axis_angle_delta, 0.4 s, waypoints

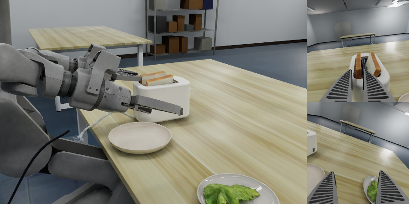R 356 -261 207, 92 0 -40, 14 -94 31, 119. L 458 162 182, 97 -1 -25, -4 -99 -11, 30. Camera 37 -877 483, 41 85 -34, 90 -43 0

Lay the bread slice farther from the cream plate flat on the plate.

right gripper: 11.9
left position: 4.3 -0.2 -1.0; rotation: -0.91 -0.11 -0.40 0.4; gripper: 3.1
